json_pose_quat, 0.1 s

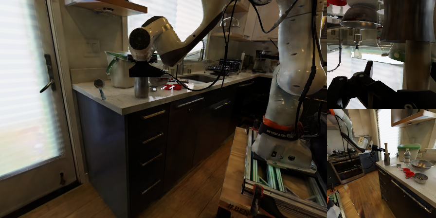R 663 17 196, 54 -79 -29, 82 58 -3, 83. Camera 135 741 267, 44 -83 -35, -87 -49 6
{"arm": {"position": [0.663, 0.017, 0.196], "rotation": [0.523, 0.361, 0.718, -0.286], "gripper": 0.083}}

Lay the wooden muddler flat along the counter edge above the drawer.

{"arm": {"position": [0.674, 0.019, 0.191], "rotation": [0.527, 0.365, 0.717, -0.274], "gripper": 0.041}}
